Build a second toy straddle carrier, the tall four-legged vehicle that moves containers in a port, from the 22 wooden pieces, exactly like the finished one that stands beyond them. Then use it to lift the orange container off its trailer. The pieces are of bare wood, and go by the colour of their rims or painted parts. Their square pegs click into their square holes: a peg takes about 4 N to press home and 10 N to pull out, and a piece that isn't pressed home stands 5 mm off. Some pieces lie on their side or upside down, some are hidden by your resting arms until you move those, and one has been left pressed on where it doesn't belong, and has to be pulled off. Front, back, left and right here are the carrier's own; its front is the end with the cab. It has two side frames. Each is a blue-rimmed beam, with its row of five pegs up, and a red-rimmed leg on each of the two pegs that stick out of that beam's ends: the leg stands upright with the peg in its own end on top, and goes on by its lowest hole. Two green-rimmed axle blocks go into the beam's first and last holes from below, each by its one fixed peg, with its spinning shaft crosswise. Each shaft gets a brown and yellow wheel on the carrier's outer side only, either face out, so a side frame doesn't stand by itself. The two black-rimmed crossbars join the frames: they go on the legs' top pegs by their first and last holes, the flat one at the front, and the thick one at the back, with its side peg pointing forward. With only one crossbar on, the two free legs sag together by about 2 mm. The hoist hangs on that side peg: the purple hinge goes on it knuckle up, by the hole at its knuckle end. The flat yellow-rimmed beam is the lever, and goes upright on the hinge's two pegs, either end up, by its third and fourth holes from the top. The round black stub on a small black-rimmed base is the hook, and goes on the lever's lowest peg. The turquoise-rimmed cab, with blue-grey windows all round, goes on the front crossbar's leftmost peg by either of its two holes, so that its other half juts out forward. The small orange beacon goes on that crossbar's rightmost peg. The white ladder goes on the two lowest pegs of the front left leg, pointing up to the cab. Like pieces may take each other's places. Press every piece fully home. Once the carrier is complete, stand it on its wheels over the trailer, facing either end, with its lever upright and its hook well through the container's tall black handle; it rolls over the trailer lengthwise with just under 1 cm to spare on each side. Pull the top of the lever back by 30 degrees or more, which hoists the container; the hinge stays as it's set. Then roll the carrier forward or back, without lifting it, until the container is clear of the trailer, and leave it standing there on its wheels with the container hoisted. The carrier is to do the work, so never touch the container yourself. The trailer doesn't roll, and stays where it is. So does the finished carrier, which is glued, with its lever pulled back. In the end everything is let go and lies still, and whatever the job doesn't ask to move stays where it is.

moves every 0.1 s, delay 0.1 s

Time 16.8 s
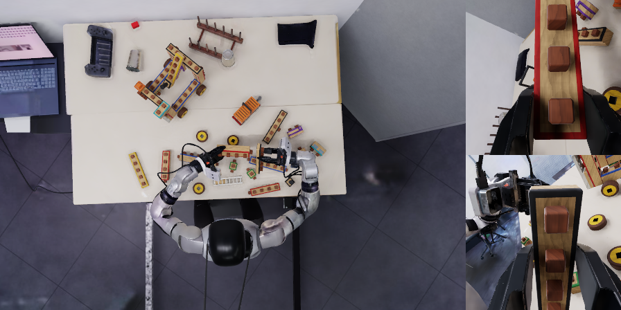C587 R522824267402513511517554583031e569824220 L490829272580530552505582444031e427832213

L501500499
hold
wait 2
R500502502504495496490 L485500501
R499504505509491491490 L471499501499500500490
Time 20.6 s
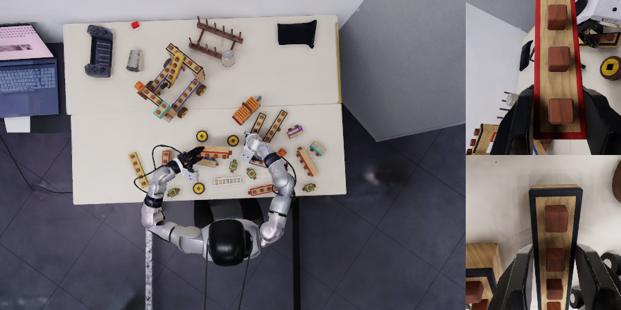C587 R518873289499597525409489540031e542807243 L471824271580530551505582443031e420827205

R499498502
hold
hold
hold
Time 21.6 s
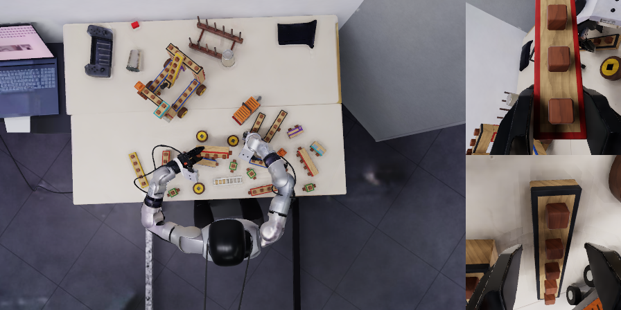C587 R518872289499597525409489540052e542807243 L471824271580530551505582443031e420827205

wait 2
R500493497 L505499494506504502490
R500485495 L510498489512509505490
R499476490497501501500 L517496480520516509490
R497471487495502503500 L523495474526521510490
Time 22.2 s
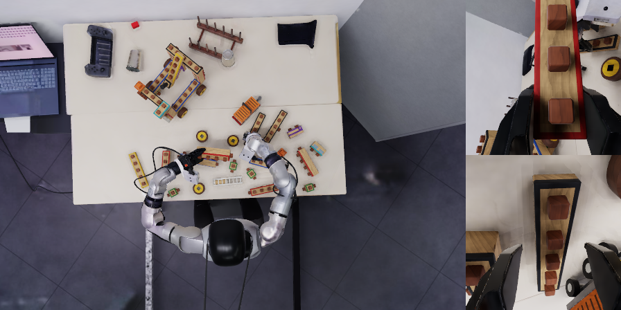C587 R519866288500597525409489541052e545804242 L474823267585528545494590456031e421828206

R494472479486507509500 L525495471529523511490
R492477472479511514500 L525495470529523512490
R490479468472514519500 L525496470529523512490
R491478468471516521500 L526496469529523512490
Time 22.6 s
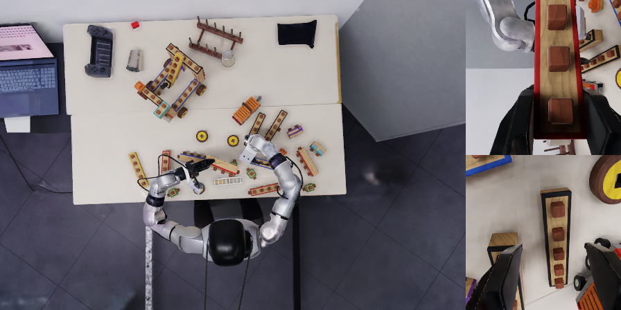C587 R518859281491599506416490553052e548801241 L482821258591527533476596489032e422829208

R490479467469517522500 L526497468529524512490
R491478467469517522500 L525498469529523512490
R490477468469517522500 L525499469528523512490
R490476469469518522500 L525500469528523512490
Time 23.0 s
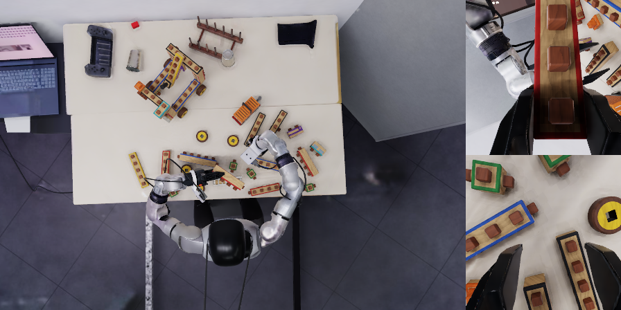C587 R516851268464589472434497575052e552803239 L492818246594531515465586538032e426828214

R490476469469518522500 L523501472525522511490
R490476469469517522500 L521502475521519510490
R489475469469516522500 L516503481515514508490
R489475469469516522500 L512504486511510507490
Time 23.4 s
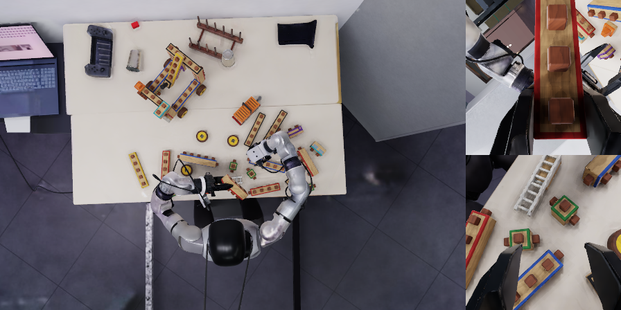C587 R515845260440567456449510585052e558804236 L498817238593537505468570564032e429827220

R490475468468516522500 L507505493505506504490
R491476468468516521500 L504504497502503502490
R490473470469517521500 L502503499
R490473470469516522500 L502502500
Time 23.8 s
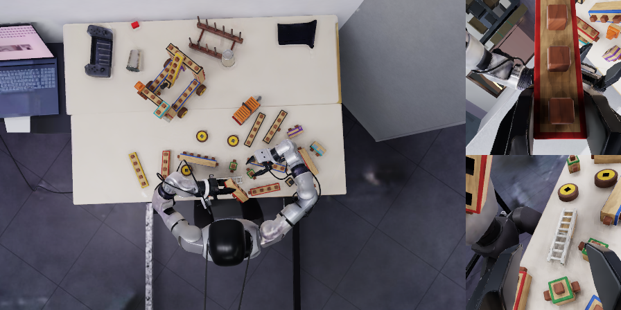C587 R513837248416529454464536586052e566805228 L499818236592540502469565569032e430826221

R490473470469516522500 L502502500
R491473471469516522500 L502502500
R492474475472515520500 L502502500
R493477477475514518500
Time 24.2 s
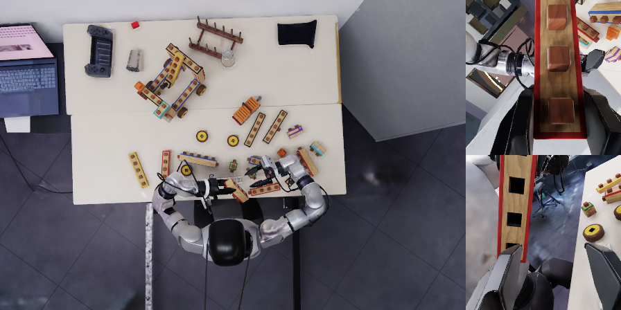C587 R511830238406494467470558576052e572805221 L499818236591541502469566569032e430826222

R494483483481510514500
R496487487486508511500
R498492493492504506500
R500495497496503503500
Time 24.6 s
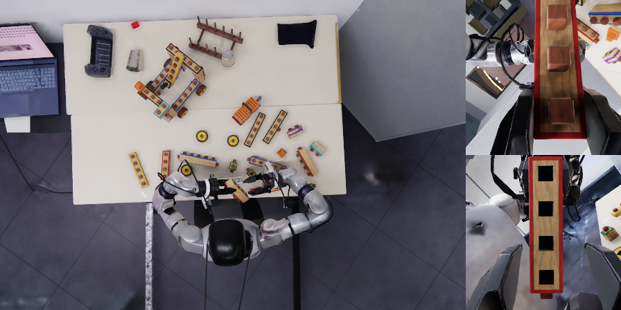C587 R510826235405481477470565570052e574805217 L500818236591541502469566569032e430826222

R500498499498501502500
hold
hold
hold
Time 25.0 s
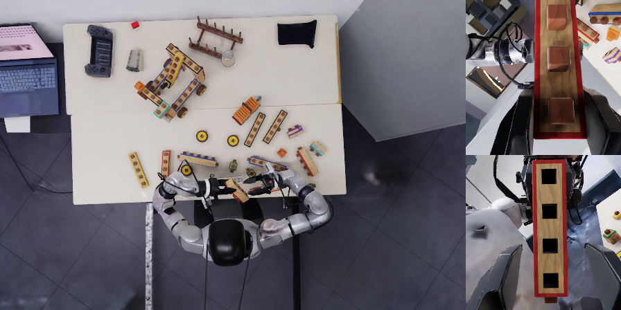C587 R510826235405480477470565570052e575804216 L500818236591541502469566569032e430826222

hold
hold
hold
hold
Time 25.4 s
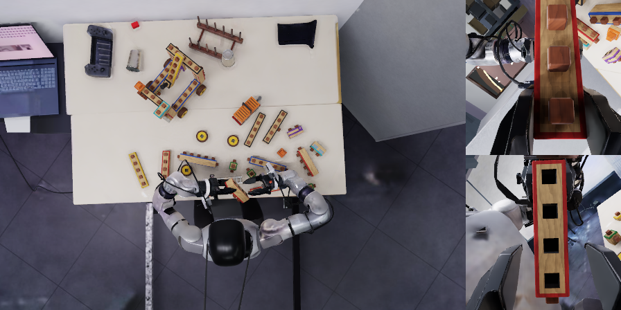C587 R510826234405479478469566569052e575805216 L500818236591541502469566569032e430826222

hold
R497499499
R494498498
R487497496
R481496495
R479495495
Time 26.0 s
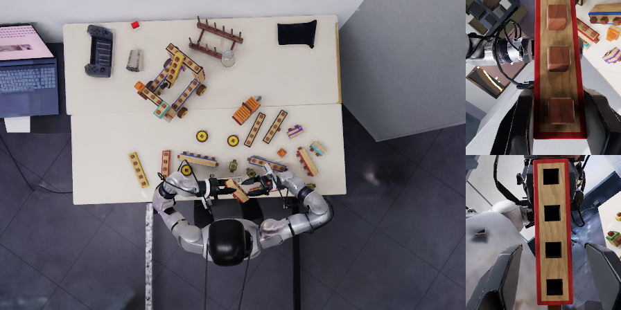C587 R506825233405479478470566569052e575805216 L500818236591541502469566569032e430826222

R480495496
R485496497
R488497498
R493498499501500500460e501506499
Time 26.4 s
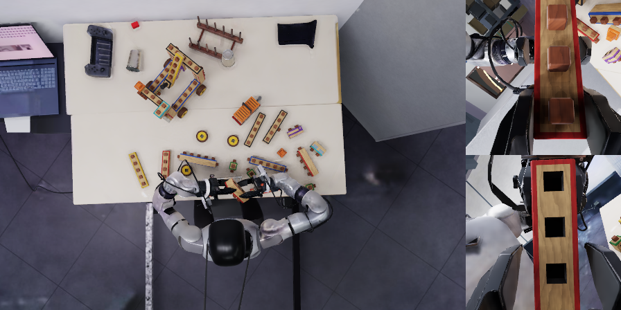C587 R501824232405479478470566569052e574806217 L500818236591541502469566569032e430826222

R496499499501500500460e501505498
R498500499501499500463
R498499499502499499470
R498499499501499499470
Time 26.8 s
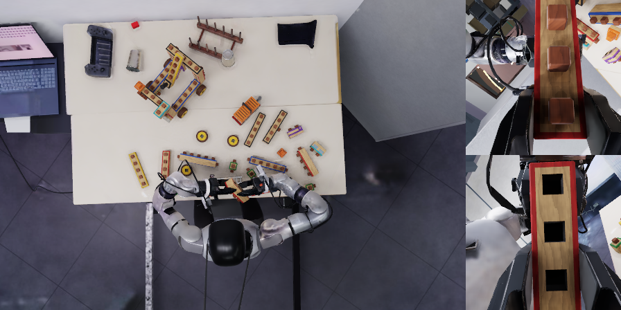C587 R501824232405478479470566569032e574807217 L500818236591541502469566569032e430826222

R498500499501499500470
R498499499
R498499499
hold
hold
hold
R498499499
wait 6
R498499499
R498499499 L500500500499500500521
L500500500499500500521
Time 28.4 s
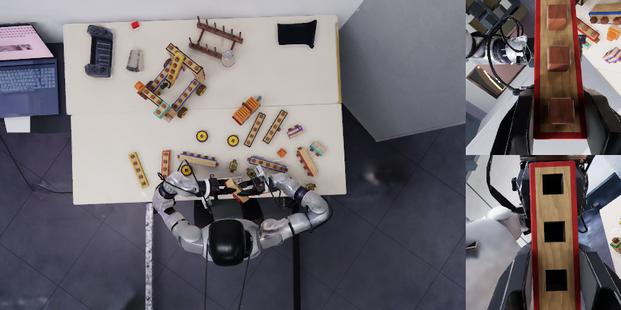C587 R500823232405478479470566569031e574807217 L500818236591541502469566569041e430826222

L500500500500500500517
hold
hold
hold
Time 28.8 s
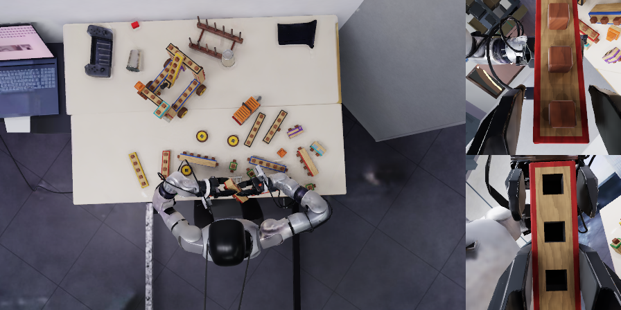C587 R500823232405478479469566569031e574807217 L500818236591541502469566569051e430825221

hold
R515503503 L492497500
R529507506 L485494499
R525508507 L476491499497498500500
R513505503 L472491499494497500500
R504502501 L477504500484490500500
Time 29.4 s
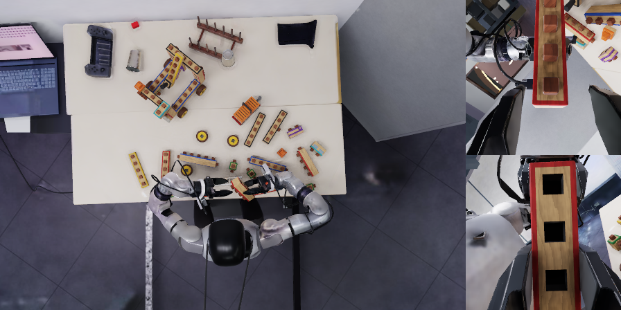C587 R507824233405477478468564570031e575806216 L492816236591542503466567566051e426823217

R502502501 L485516500475484499500
R502503501 L492525501469478499500
R502503501 L495527501468477500500
R501502500 L496529501467476501500
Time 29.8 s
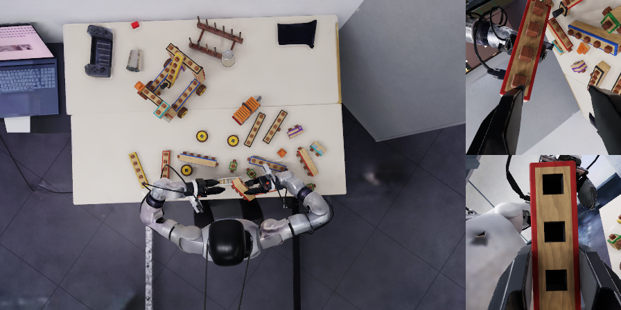C587 R507825234405478478469565569031e575806215 L487826237589545511454586523051e419823206

L495529502467476501500
Re502505496 L495530502467476501500
Re502505495 L494530502467476501500
R499498501 L494531501466476501500
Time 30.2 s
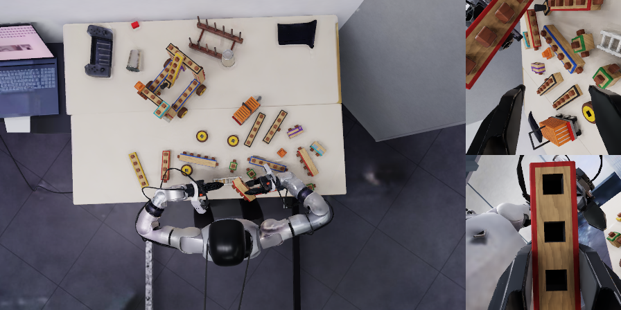C587 R508826233405478479470567568031e575806215 L485835238585551516452586480051e417823199

R499497502 L494532501466476501500
L494533501465476501500
L493534500465476502500
L492534499464476502500
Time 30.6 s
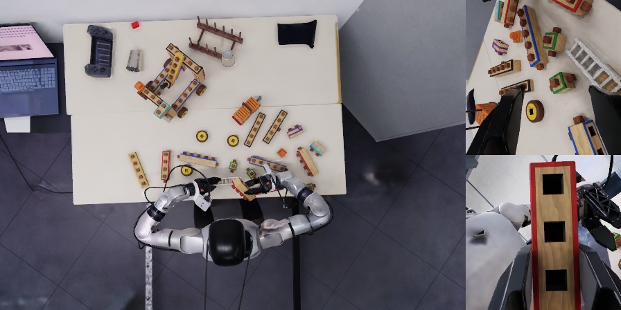C587 R507825233405478478469565569031e575807214 L482848240578560518468563430051e416823195

L492535498464476502500
L493535498464476501500
L494535497464476501500
L493533497467478502500
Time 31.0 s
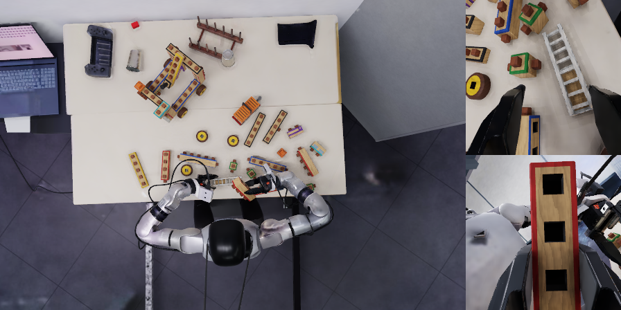C587 R507825234405478478469565569031e576808214 L480859240573567513492527404051e417826197

Re501505496 L492530498470480502500
Re502506496 L494523498478486502500
L495517498484490502500
R499498501 L496510498491495502500
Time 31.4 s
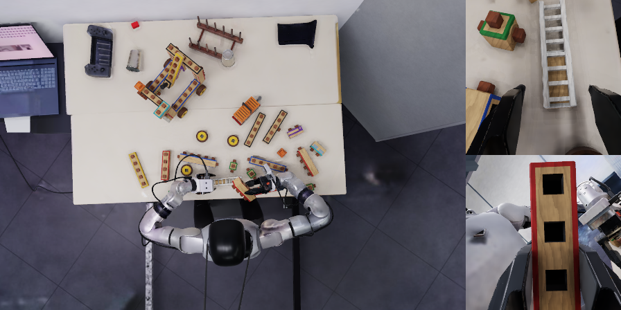C587 R507825233405478478469565569031e576808213 L479867240571570508508503400051e419828199

L498504498496498501500
hold
hold
hold
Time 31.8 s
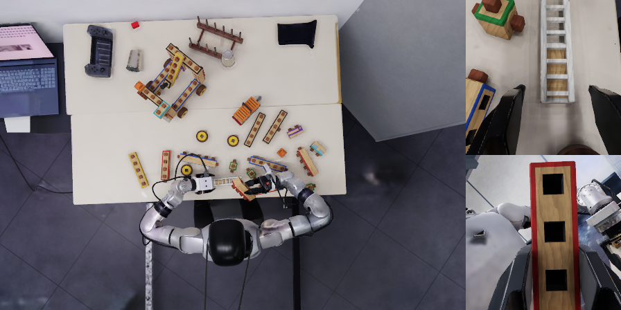C587 R507825234405478478469565569031e576808213 L478868240570571507510499401051e419829199

hold
L503503499
L505506498
L510511499
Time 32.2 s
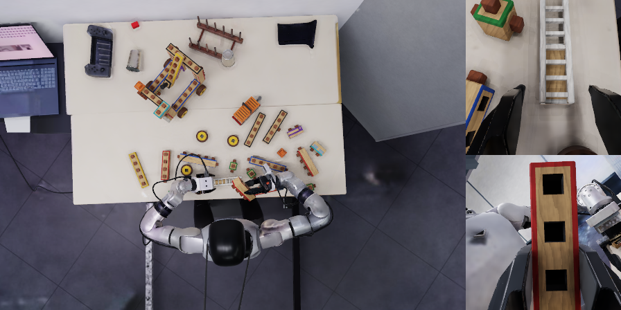C587 R507825234405478478469565569031e576809213 L480869239571570506509499400051e420830200

L513515500
L514517501
L511517502
L508513502
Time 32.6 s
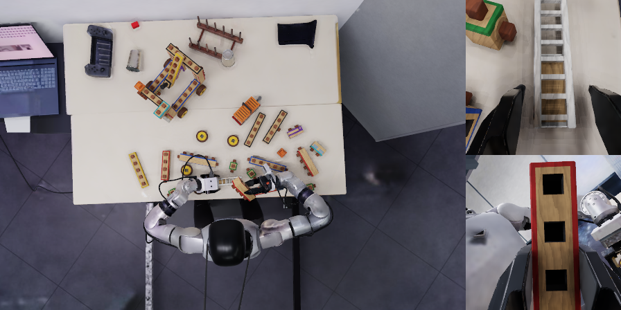C587 R507825234405478478469565569031e576809213 L484873239571570506509499400051e422834201

L506510502
L502506501501499501460
L501503501501499501460
L500502500501500501463
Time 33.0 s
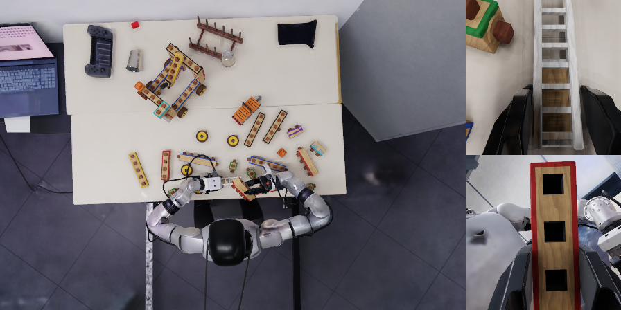C587 R507825234405478478469565569031e576809213 L486875240571571506510499400031e424835202

L500501500501500501470
L500501500501500501470
L500501500501500501470
hold
